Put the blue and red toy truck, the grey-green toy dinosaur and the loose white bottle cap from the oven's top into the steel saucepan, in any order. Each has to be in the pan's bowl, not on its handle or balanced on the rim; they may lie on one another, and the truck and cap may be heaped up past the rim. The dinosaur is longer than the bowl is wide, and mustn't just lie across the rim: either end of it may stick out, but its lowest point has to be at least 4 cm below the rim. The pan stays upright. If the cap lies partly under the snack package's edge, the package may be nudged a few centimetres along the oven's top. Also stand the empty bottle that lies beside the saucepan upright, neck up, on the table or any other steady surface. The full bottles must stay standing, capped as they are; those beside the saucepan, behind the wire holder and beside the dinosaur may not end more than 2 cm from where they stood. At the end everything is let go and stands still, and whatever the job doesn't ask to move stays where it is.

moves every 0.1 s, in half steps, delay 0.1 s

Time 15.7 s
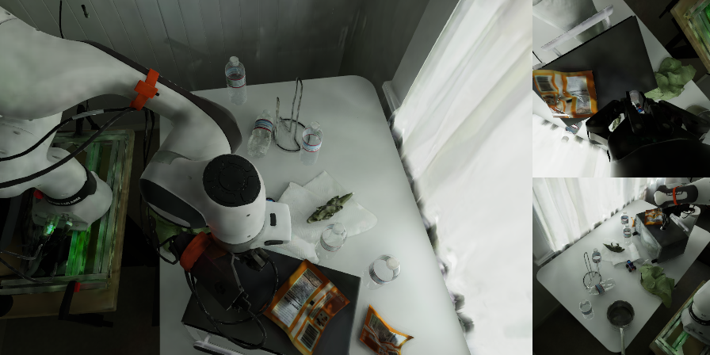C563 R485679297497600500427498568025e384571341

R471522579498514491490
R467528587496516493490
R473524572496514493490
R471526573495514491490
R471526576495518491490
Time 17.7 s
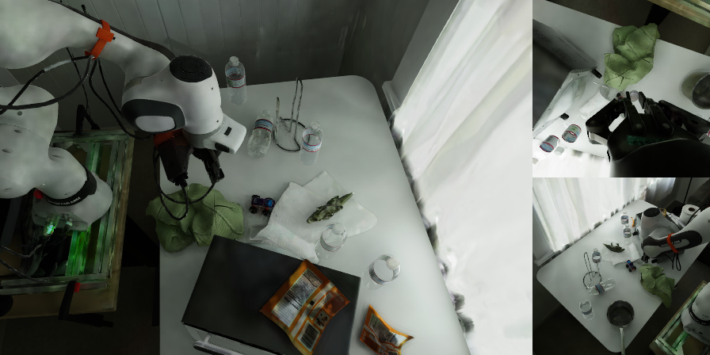C563 R465696351499600492460507591025e364569351

R473528575501520492490
R469532586501522492490
R473528572502518493490
R471528573502518493490
R471530576502520493490
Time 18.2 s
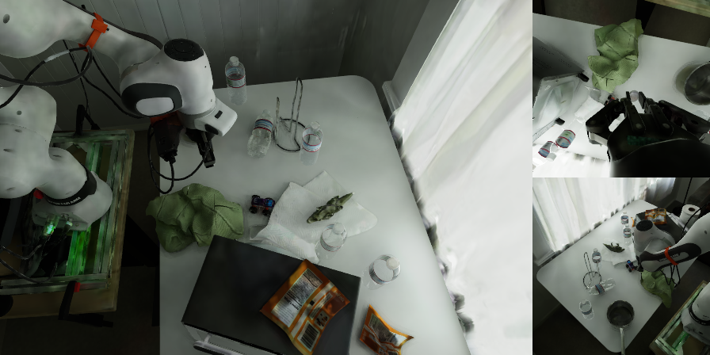C563 R460700364500599489470511595025e363569353

R467534587502522496490
R473532572502518496490
R474534576503518497490
R474538579503520497490
R469542589503522497490
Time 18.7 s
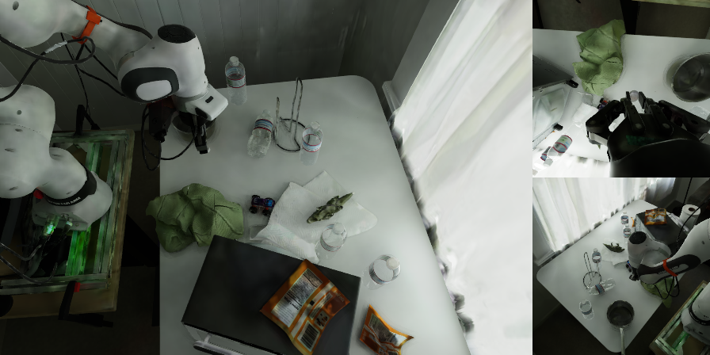C563 R455703377501599487481513597025e363569355

R474538576503518497490
R474538579503520497490
R475538583503522497490
R473540593503522497490
R479534579504518499490
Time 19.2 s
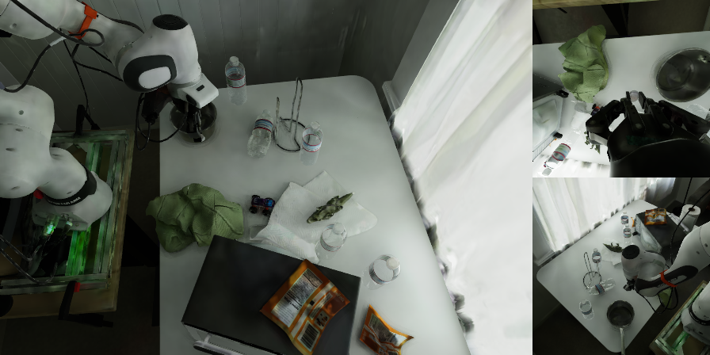C563 R450708390501599485493515599025e366569358

R481536581503518500490
R480536584503520500490
R478540594502520499490
R482536580503516500490
R479544582503516500490
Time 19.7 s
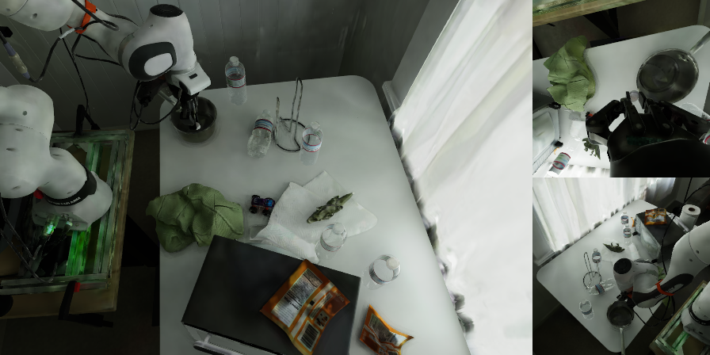C563 R445712404501599483505516599025e373570361

R479550582503520500490
R478552584503520500490
R477570576504518502490
R480584568504516502490
R484594549504512505490
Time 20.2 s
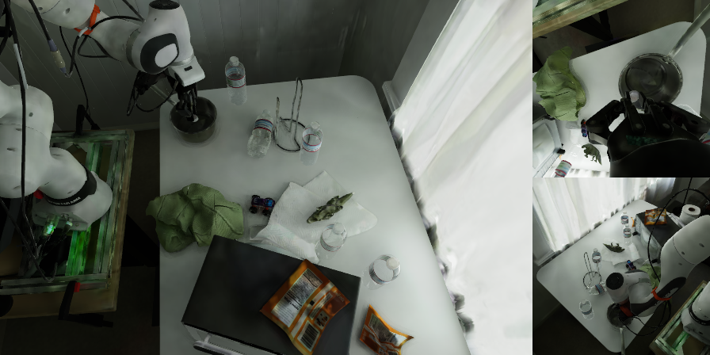C563 R441719415502598481515518597025e385572364

R488594535505508506490
R491586524507506508490
R495564518507504505490
R495552518507504505490
R496542517505502503490
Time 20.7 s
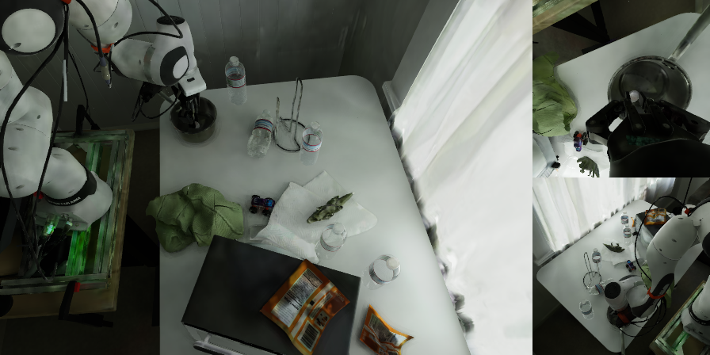C563 R440732418500598481519518596025e401577366

R496538517
R495536515
R493534517
R492530515
R493530514
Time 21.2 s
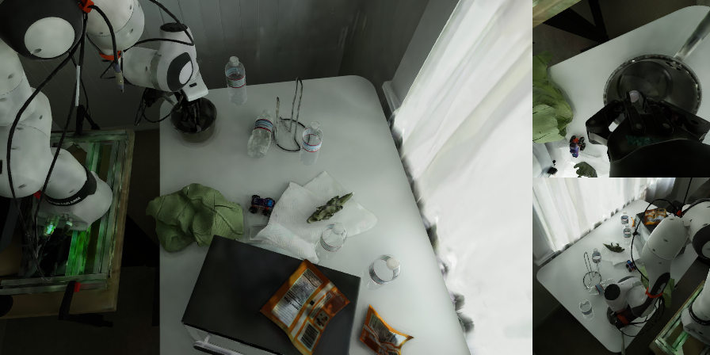C563 R440737418500598481519518596025e406580367

R493530514
R493528514
R493522514
R493518517
R495514515
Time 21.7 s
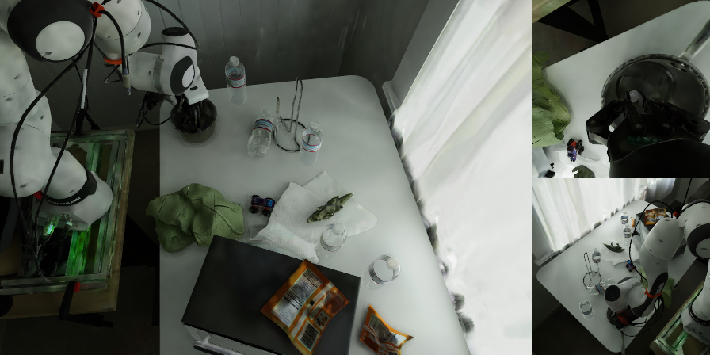C563 R440740417499598481519519596025e409582368

R495512515
R493510514
R493510514
R492510512
R492510512
R492510512
R492510512
R492510512
R492510509
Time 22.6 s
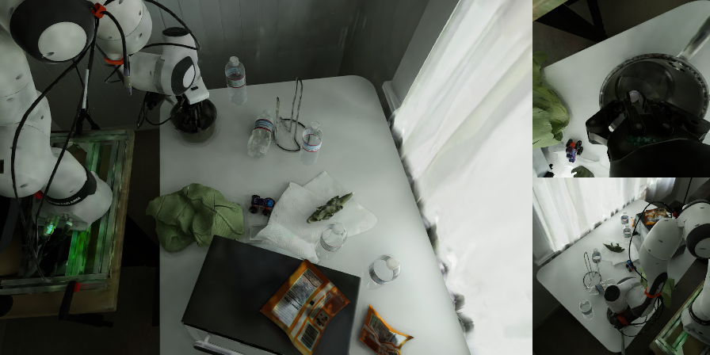C563 R440740418499598482519518596025e409582368

R495508507
R497504503
hold
hold
hold
R500500503500500500514
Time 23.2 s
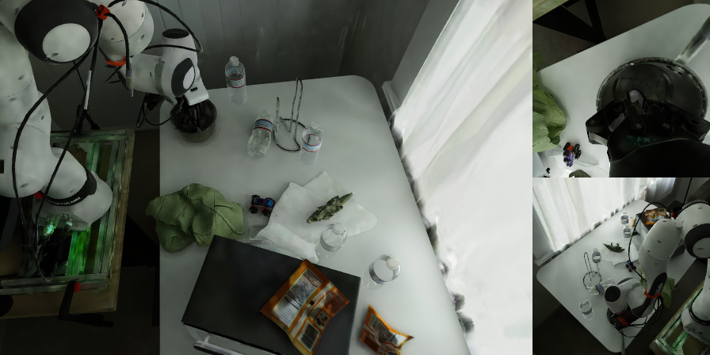C563 R440741419499599483519517597025e410583368

R500500503500500500513
R500500500500500500513
R500500500500500500507
hold
hold
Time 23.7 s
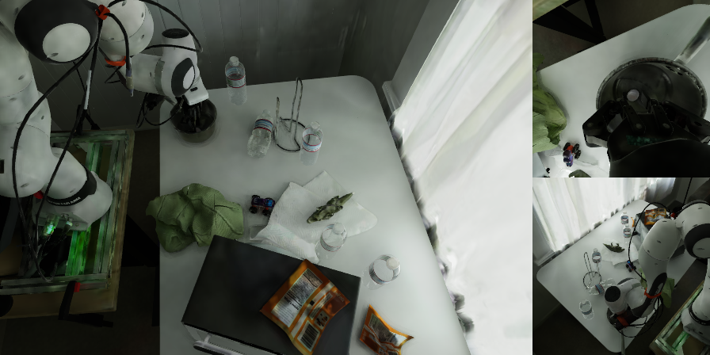C563 R440741419499599483519517597038e410582368

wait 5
R501492502
R501484502
R500460503
R500438503
R503408497
R508386482
R524384458498496501500
R534390436500496503500
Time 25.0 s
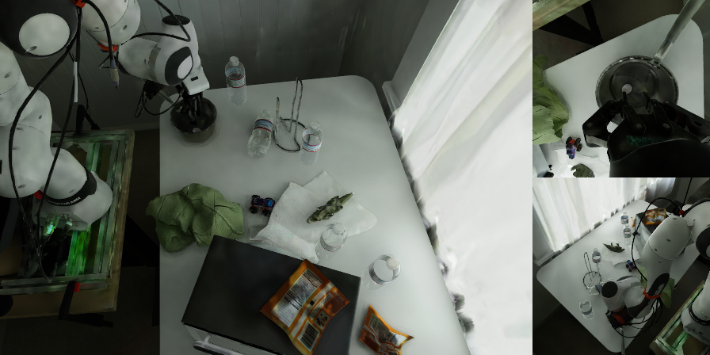C563 R442731423498599486521514597038e402578366

R544416414501496504500
R546440404502496506500
R542458405502496509500
R540474406504496510505
R540482409504496510505
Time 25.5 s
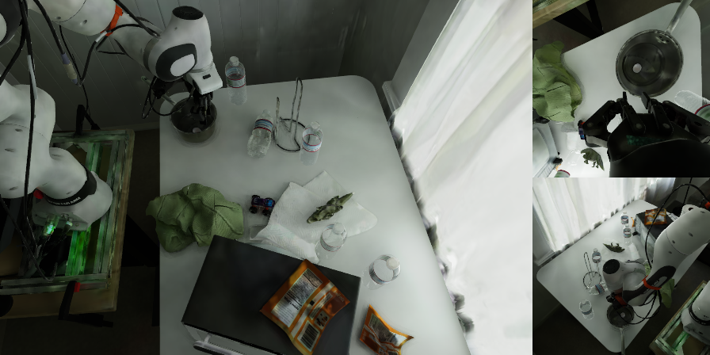C563 R453718411497599489521511597039e390573362

R538486410506496510500
R523488435504496510500
R525486438505496509500
R531484438505496509500
R540482430506496510500
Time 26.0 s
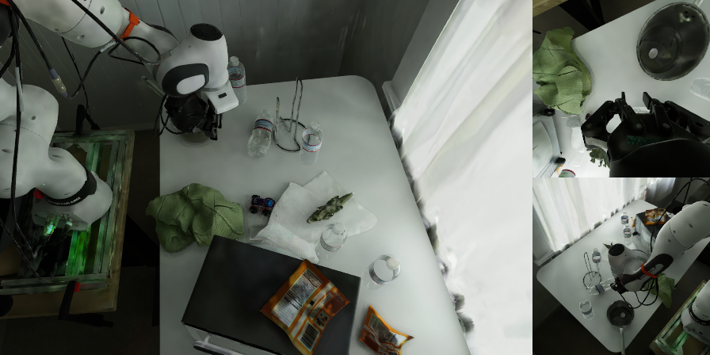C563 R462717397494600492520509597043e390572359

R531484444506496510500
R533484444508496512506
R536488444508496512506
R544490438509496513500
R531494454508496512500
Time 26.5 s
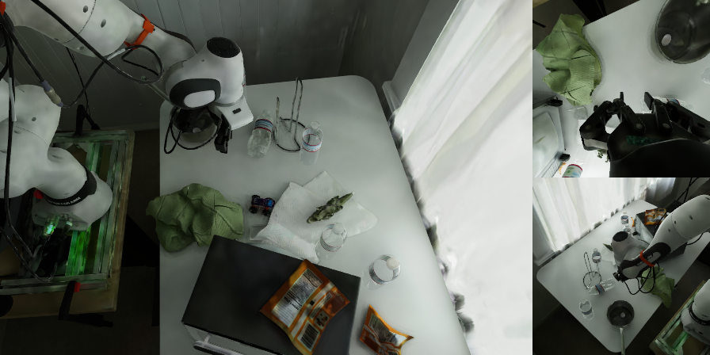C563 R471715385492600494520507598049e392573356

R536496453511496512500
R537498451511496512500
R545498442512496514500
R534498457511498512500
R538502456509498511500
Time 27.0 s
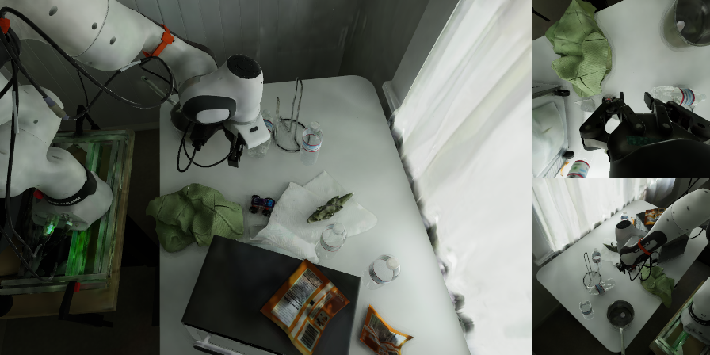C563 R479714373489599497520505598049e397574352

R541504453509496511500
R547506445509496511500
R537504457508496509500
R540510454508496509500
R540514454508494509500
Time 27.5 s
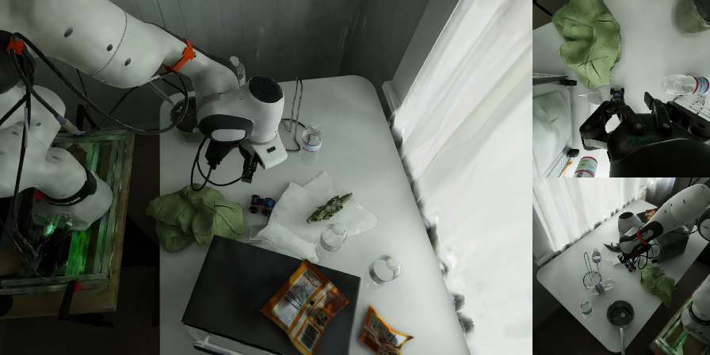C563 R488715362487599500521503598049e404577348

R540516452507494508500
R535514456507494508500
R529516464504494507500
R523514472504494507500
R517514477502494506500
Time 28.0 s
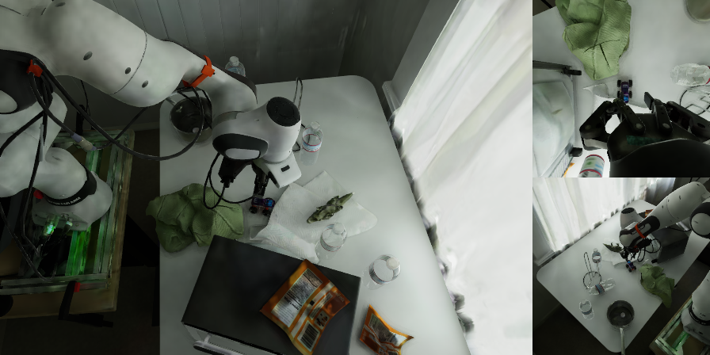C563 R495719354485599502521501598049e410580345

R513510481502494506500
R510508484504494505500
R508504485504494505500
R505506488504494505500
R503510492504494505500
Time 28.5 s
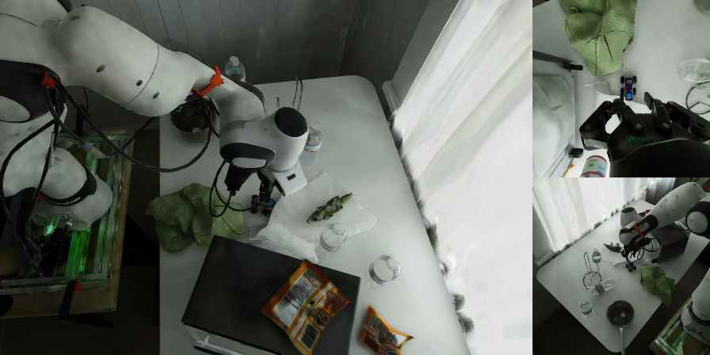C563 R498721350485599502521501598049e414583343

R500512494504494505500
R499508496503494503500
R500502497503494503500
R503496497503494503500
R503494497503494503500
